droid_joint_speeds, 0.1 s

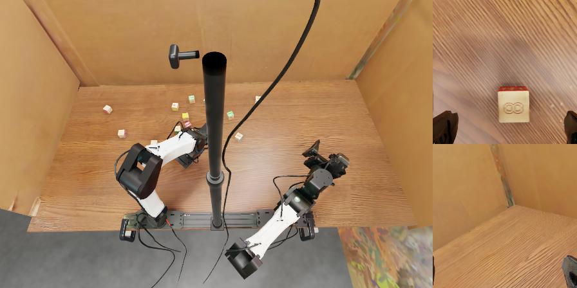R joints -49 11 11 -4 -16 19, 197 -404 239, 83 -55 -4, -53 -78 -32, 97. L joints -35 95 59 -53 -24 -86, 270 139 72, 24 31 -92, 77 -64 -1, 72. Camera -172 -8 989, 48 2 -88, -1 -100 -2

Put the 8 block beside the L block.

[0.00, 0.00, 0.00, 0.00, 0.00, 0.00, 0.00, -0.01, 0.00, -0.01, 0.01, 0.01, -0.01, 0.26]
